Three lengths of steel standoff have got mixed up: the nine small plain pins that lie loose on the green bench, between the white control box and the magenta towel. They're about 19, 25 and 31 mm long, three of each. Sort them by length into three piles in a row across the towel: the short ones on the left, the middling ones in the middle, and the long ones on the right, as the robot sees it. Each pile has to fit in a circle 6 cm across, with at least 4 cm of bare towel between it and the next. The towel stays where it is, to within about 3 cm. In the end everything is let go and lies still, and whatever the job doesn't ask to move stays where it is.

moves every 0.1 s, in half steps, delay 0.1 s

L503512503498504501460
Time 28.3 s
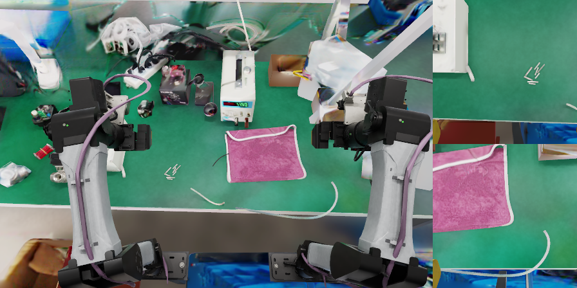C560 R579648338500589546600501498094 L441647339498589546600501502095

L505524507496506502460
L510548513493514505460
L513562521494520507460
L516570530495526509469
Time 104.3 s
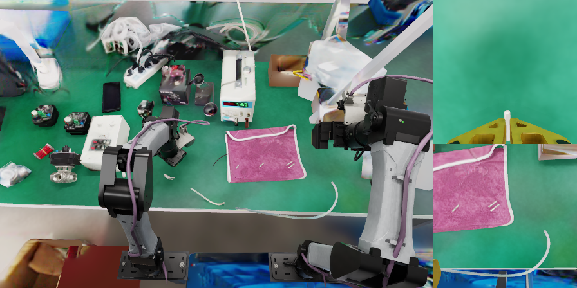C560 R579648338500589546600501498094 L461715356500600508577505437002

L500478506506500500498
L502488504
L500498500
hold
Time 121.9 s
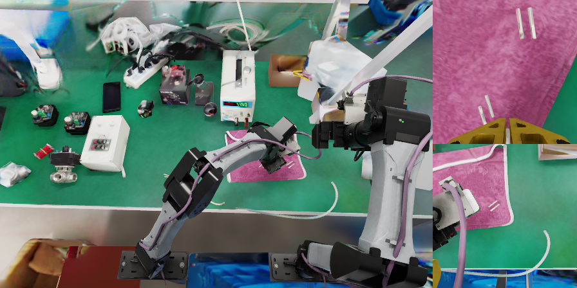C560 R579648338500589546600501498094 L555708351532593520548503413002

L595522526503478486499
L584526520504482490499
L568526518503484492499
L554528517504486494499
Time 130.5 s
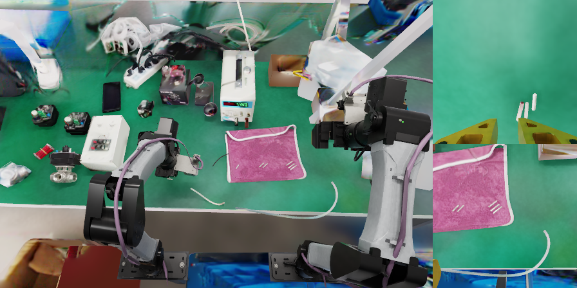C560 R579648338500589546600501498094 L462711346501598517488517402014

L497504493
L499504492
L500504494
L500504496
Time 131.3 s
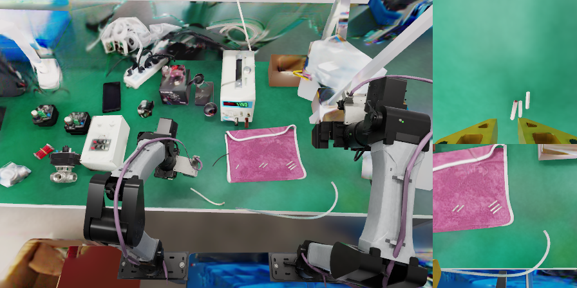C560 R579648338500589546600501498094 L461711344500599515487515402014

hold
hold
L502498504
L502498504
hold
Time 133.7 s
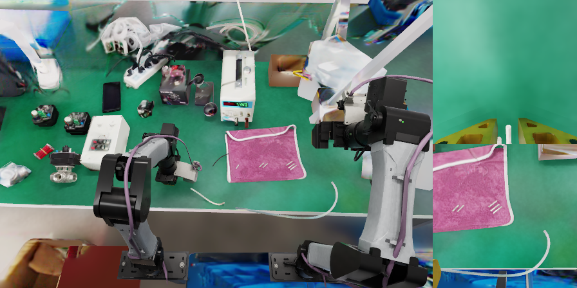C560 R579648338500589546600501498094 L460722342500600500487500401009

L498506496498500501486
L498506490
L498506490
L498506490
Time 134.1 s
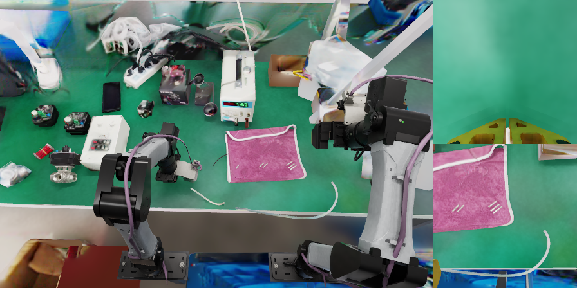C560 R579648338500589546600501498094 L460722342500600501487501401002

L498506490
L500496494500500500498
L499486498504500500498
L500468504513500499498
L500450511519500499498
L500432517525500498498
L501420523531500496499
L500436517524500497499
L499456509516500498499
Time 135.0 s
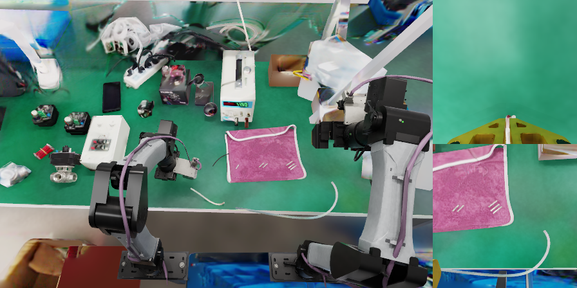C560 R579648338500589546600501498094 L460715345501599512486512402002

L502474504508500499499
L501478502506500500499
L501478502506500500499
L501478502506500500499
L501478502506500500499
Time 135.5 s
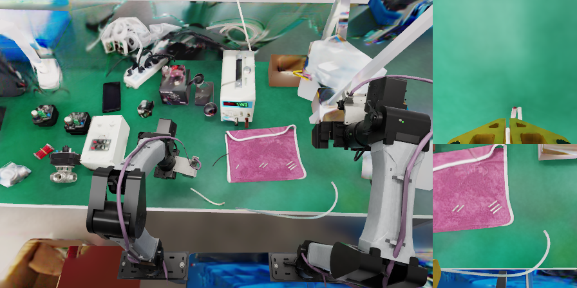C560 R579648338500589546600501498094 L460714345501599513486513402002

L501482502
L498490501
hold
hold
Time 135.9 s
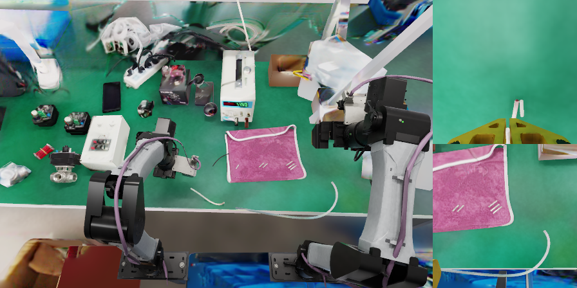C560 R579648338500589546600501498094 L460712345501599515486515402002

hold
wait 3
L517498504500494500499
L535496505499488498499
L558494509497478499499
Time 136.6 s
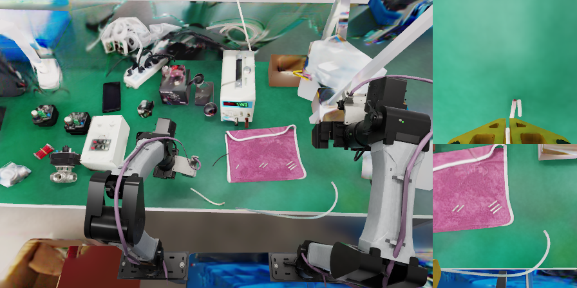C560 R579648338500589546600501498094 L463711345501599514487514402002

L574492513495468498499
L580498515492456497499
L580504511490448497499
L577508508488442498499
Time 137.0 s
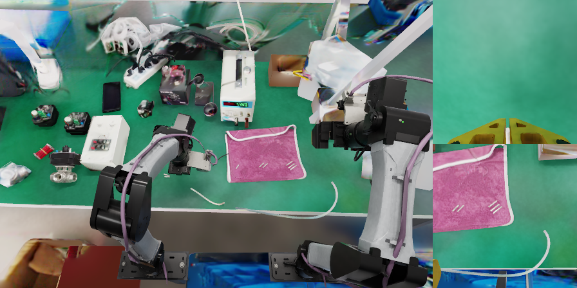C560 R579648338500589546600501498094 L475709347500599514498514401002

L578506507488440498499
L577508508488440498499
L576510506488440498499
L578514505487440499499
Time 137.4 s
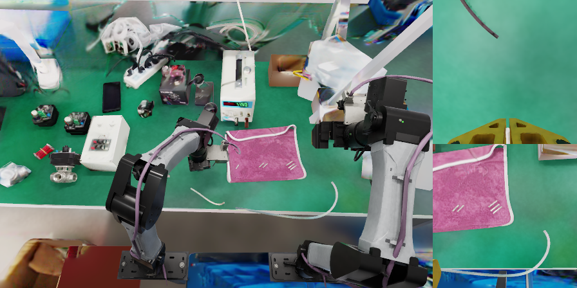C560 R579648338500589546600501498094 L489708350499599511522511403002

L578516505487440499499
L578518505487440499499
L579522503487440499499
L579526503487440499499
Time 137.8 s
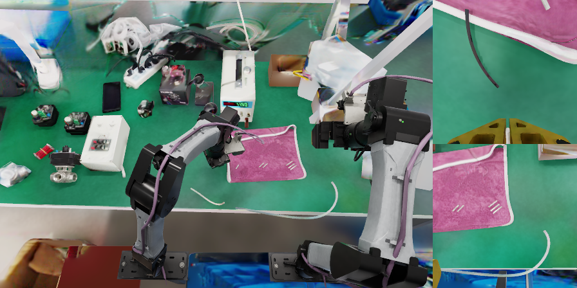C560 R579648338500589546600501498094 L502708352498600508544508411002

L581532502487442499499
L575538500487446499499
L564540498487452499499
L550540495487460501499
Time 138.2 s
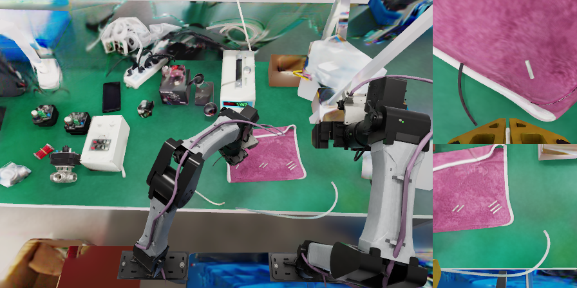C560 R579648338500589546600501498094 L515711354499600505564504423002

L537540496490468502499
L529542497490476502499
L523542497492480501499
L520538496492484501499
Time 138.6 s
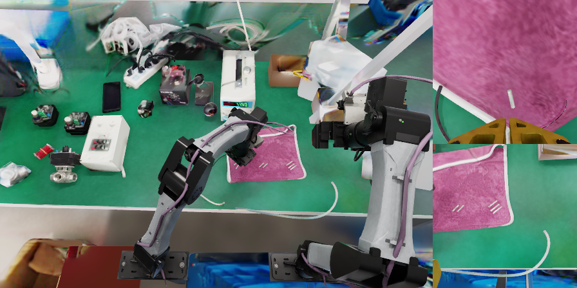C560 R579648338500589546600501498094 L520715354499600502573502431002

L516534498494488502499
L516534498496490502499
L514536498496492502499
L513540499496494502499
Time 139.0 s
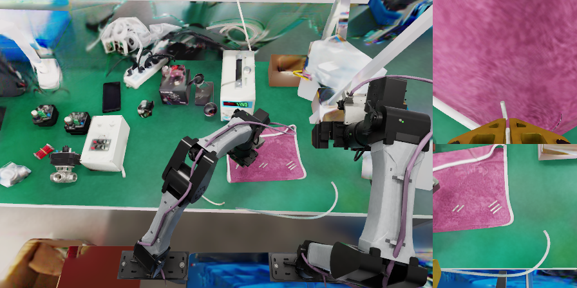C560 R579648338500589546600501498094 L522716354498600501575502433002

L510540498496494502499
L511536500
L509530501
L508528499
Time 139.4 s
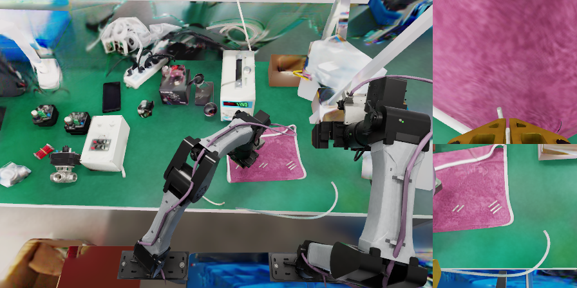C560 R579648338500589546600501498094 L522718354498600501575502434002

L506528498
L506528498496498502514
L506528498496498502509
L506524498496498502506
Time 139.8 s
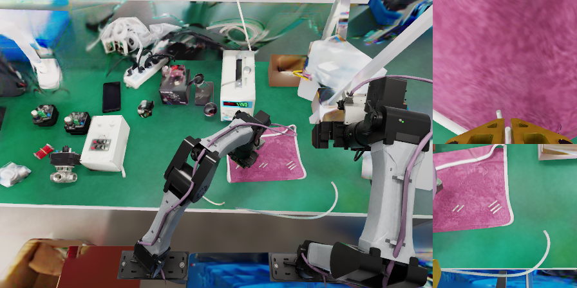C560 R579648338500589546600501498094 L522719354498600500575502434012

L504514498
L503504501
hold
hold
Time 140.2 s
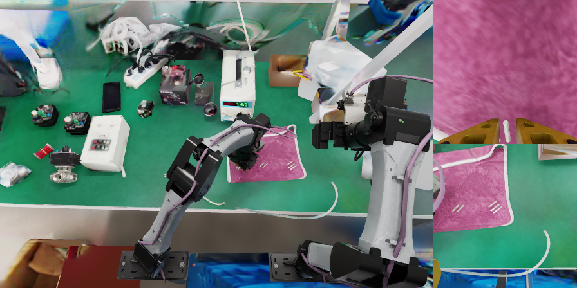C560 R579648338500589546600501498094 L523721354497600499576501435011

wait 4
L501490502499492498500
L500480500501486497500
L491462499502476499500
L482446499502470499500
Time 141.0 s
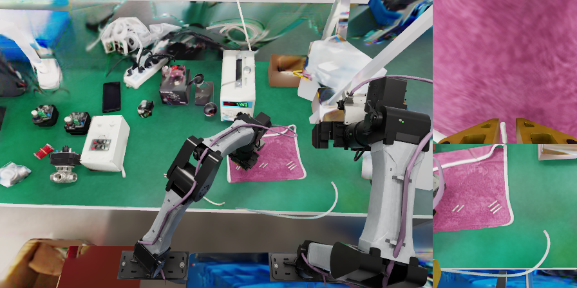C560 R579648338500589546600501498094 L523721354499600499579500439011

L467430498504460498505
L454414497506454498505
L436408496507446495500
L420416494505442496500
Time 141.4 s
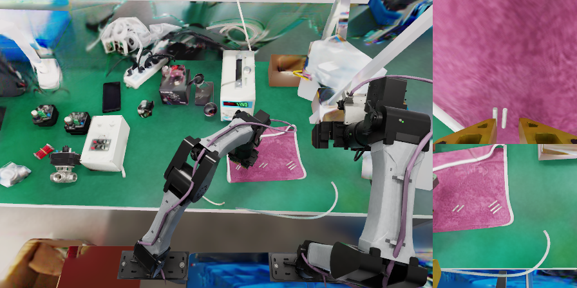C560 R579648338500589546600501498094 L520713354501600501591499458015

L412436490504440498500
L411454489502440499500
L412466486504440498500
L413468488506440498500
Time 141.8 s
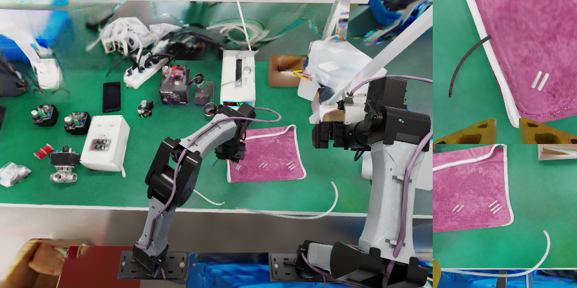C560 R579648338500589546600501498094 L509709353501600500598499482015

L416470495509440496500
L419472498509440496500
L419478498509440496500
L419482496509440496500
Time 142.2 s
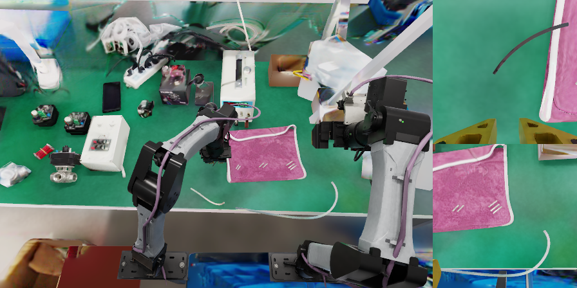C560 R579648338500589546600501498094 L495708351502600502599497515015

L418484494509440496500
L419484496511440495500
L419486496511440495500
L419490496510442498500
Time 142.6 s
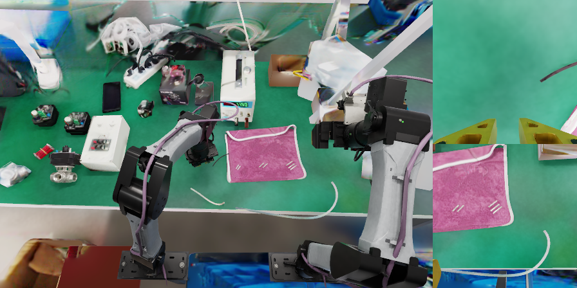C560 R579648338500589546600501498094 L485708351503600505592495540015

L419492496510442498500
L418494494510442498500
L417496493510442498500
L417496493508442499500
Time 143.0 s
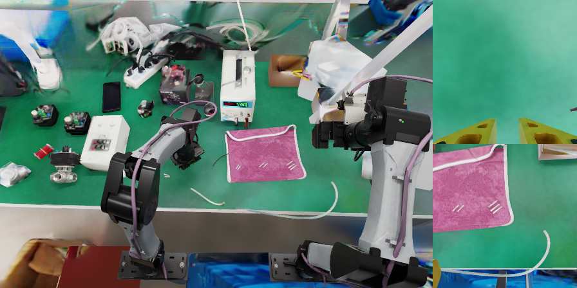C560 R579648338500589546600501498094 L472710350503600508574493567015

L442492495509458501500
L446492496507462501500
L449492492507468501500
L446492489507468501500
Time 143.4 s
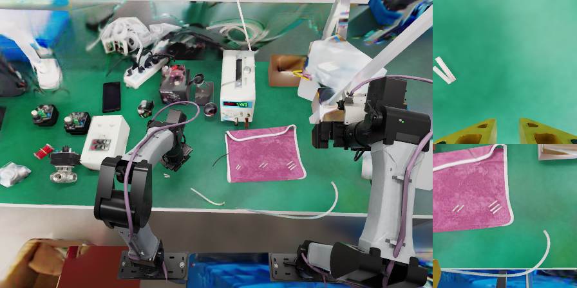C560 R579648338500589546600501498094 L466711351503600510562491578015

L454490488505476502500
L461488490506480504500
L466488490506484504500
L465490488504486505500
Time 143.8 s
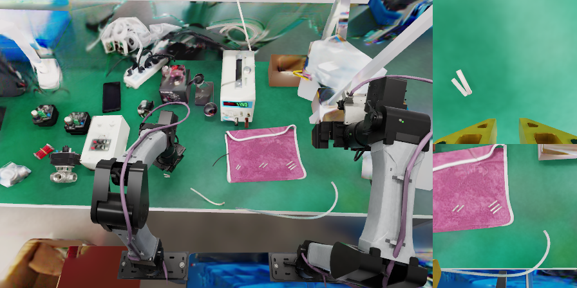C560 R579648338500589546600501498094 L461712351502599511552489585015

L462490487504486505500
L465490488503488503500
L466490486503488503500
L467490488503488503500
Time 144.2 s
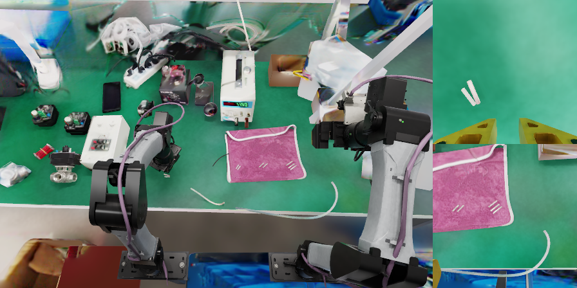C560 R579648338500589546600501498094 L458713351502599511548489587015

L475488486503492503500
L482488488503494503500
L486486486502496504500
L488486486
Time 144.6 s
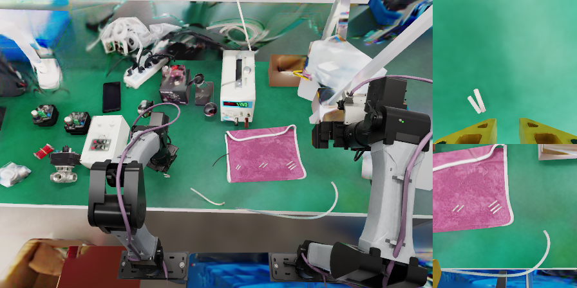C560 R579648338500589546600501498094 L456713351502599512546488588015

L488486486
L488486486
L488490486
L488496487
L492502490
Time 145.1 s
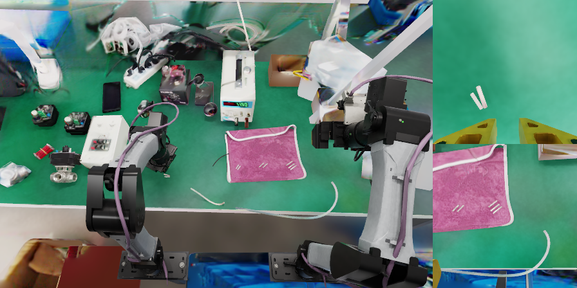C560 R579648338500589546600501498094 L455711350501599514545487589015

L495504493
L497502497
hold
hold
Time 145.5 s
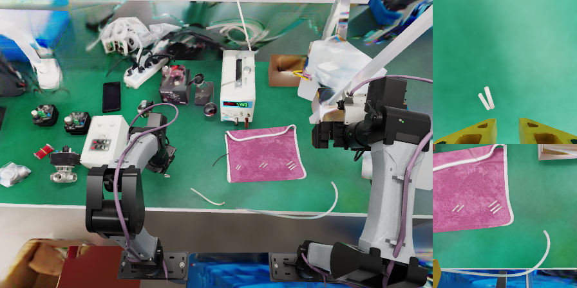C560 R579648338500589546600501498094 L455711349500599512545489589015

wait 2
L491520499494510500500
L482540499487520501500
L480560493479528502500
L485572489475536502500
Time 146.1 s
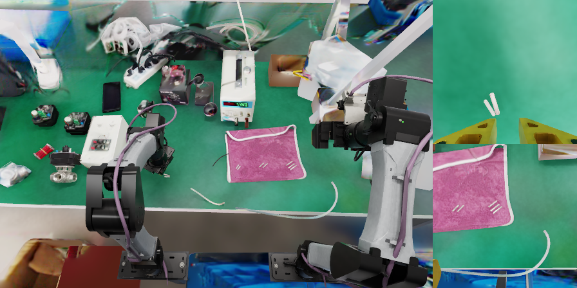C560 R579648338500589546600501498094 L452715348499600507548494588015

L495556493480530499500
L502536499488522498500
L504520505495514498500
L504514509497508499500
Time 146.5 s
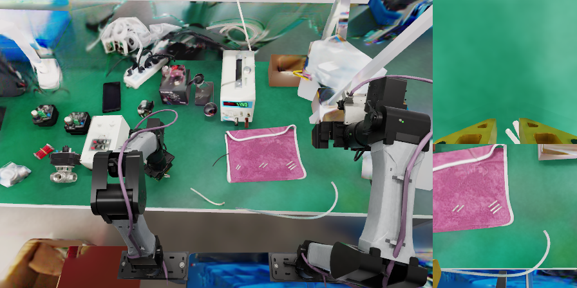C560 R579648338500589546600501498094 L451721346499600498557502582015

L504512509497506499500
L504512509
L504512509
L503510507
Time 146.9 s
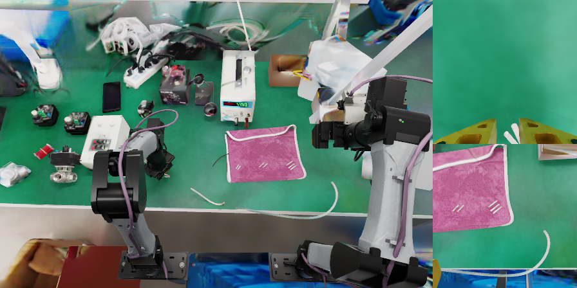C560 R579648338500589546600501498094 L451722346499600498557502582015

L503510507
L505508507
L504506505
L503506503
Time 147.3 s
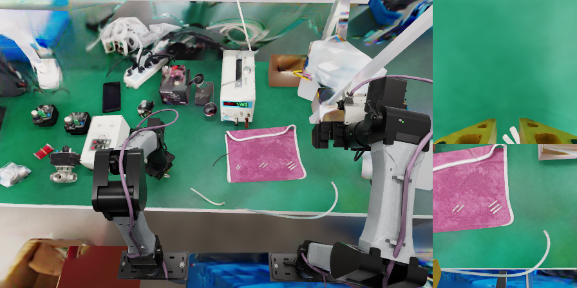C560 R579648338500589546600501498094 L451722346499600497558503581015

L503506501502502499484
L503506501502500499484
L501506497500500500495
L499506492
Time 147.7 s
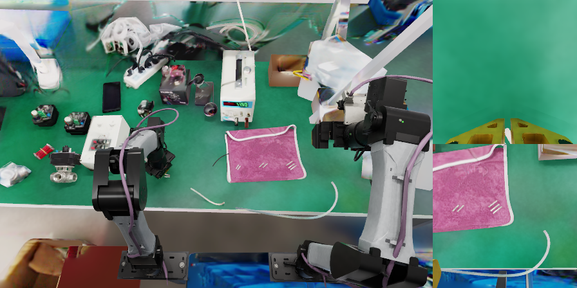C560 R579648338500589546600501498094 L451722347500600498559501581004

L499506492
L499506492
L500496496502500499497
L500484500504500500497
L500468506513500499497
L501450513520500501497
L500432517524500501497
L500416526530500501497
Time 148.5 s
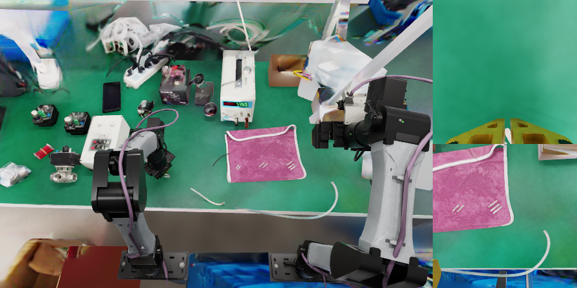C560 R579648338500589546600501498094 L451721348500600502559498581004

L498428522526500500497
L500448515517500500497
L500466506509500501497
L500472506506500500497
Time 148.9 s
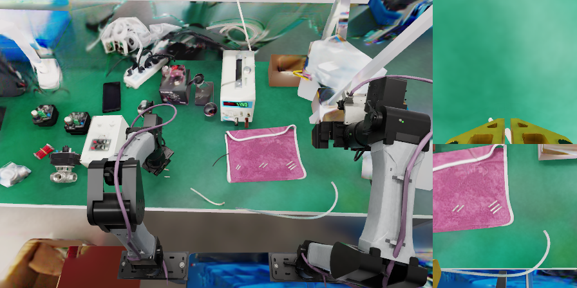C560 R579648338500589546600501498094 L451715350500600509559492580004

L500472504506500500497
L500472504506500500497
L500472506506500500497
L501476508508500499497
L499482509506500500497
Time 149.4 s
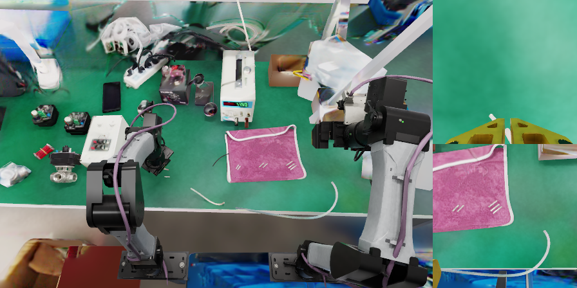C560 R579648338500589546600501498094 L451713349500599511559491580004

L500492506
L500498506
L501500502
hold
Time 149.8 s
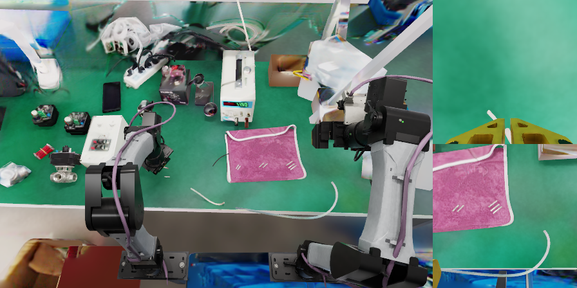C560 R579648338500589546600501498094 L452712350500599512560490580004

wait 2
L518500501500506500497
L534498504501512502497
L557496503501522502497
L572494503502530504497
L579496503502538504497
L578496501500542504497
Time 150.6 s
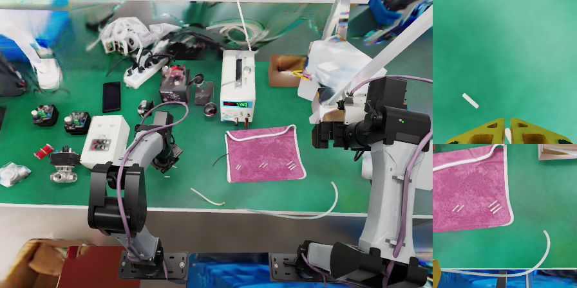C560 R579648338500589546600501498094 L463710351502599514571489570004

L576498502500544506497
L575504500499546507497
L576510497497548508497
L576516495496548510497
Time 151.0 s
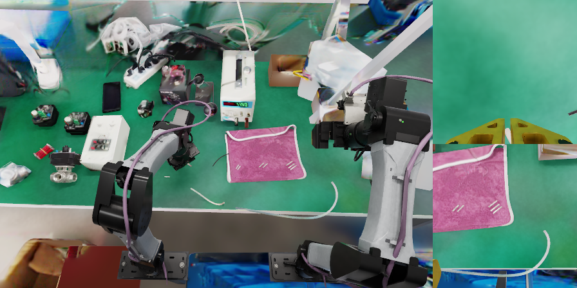C560 R579648338500589546600501498094 L477707352505598517586487550004

L575516498496548510497
L575514498496548510497
L574514500496548510497
L575516498498548512497
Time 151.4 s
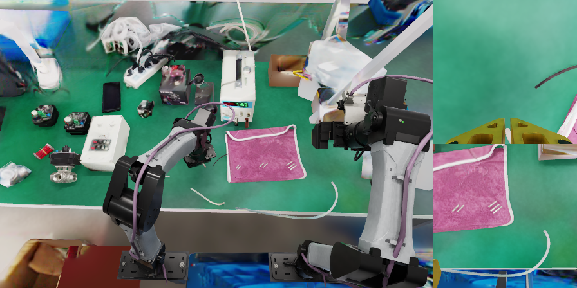C560 R579648338500589546600501498094 L491707352507598516596489526004

L574520496498548512497
L574520496498548512497
L573522499496550512497
L574522500498550512497
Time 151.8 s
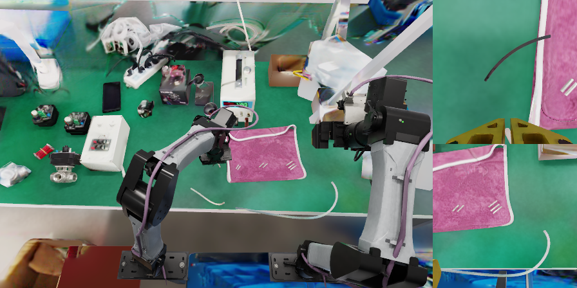C560 R579648338500589546600501498094 L506706353509598516600491497004

L575524498498550512497
L574526496498550512497
L575528498496550512497
L575528498496550512497
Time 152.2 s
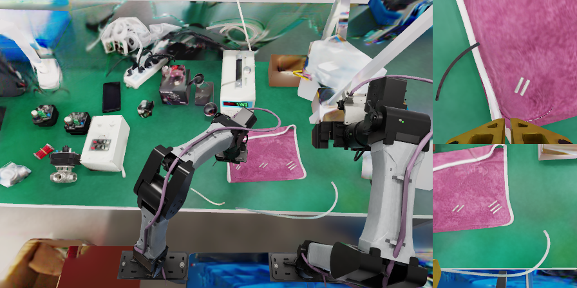C560 R579648338500589546600501498094 L518706353511598515596493474004

L574532496496550512497
L572534492496552512497
L572540492496552512497
L572544492496552512497
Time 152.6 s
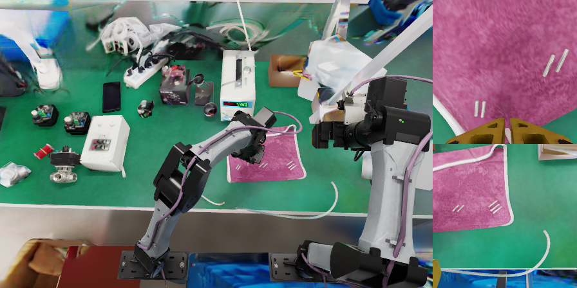C560 R579648338500589546600501498094 L534708355512598514585497448004

L568548492496546512497
L558552489496540512497
L543550489494532511497
L530550490494524511497
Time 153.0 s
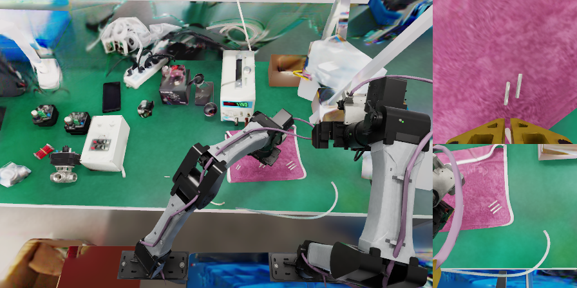C560 R579648338500589546600501498094 L545711355512598513573499432004

L523550493495518509497
L517548493495514509497
L516548491494512507497
L514544492494508507497
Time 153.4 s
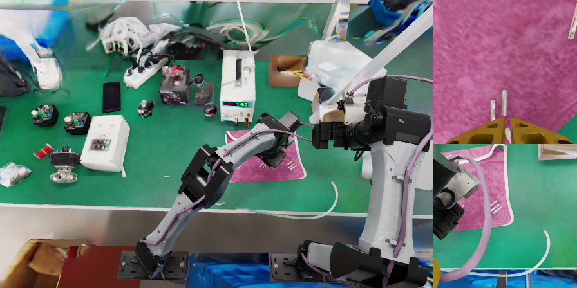C560 R579648338500589546600501498094 L548713355512599512568500427004

L510546492494506507497
L507548491494504507497
L505550491494504507497
L506548493496502506497
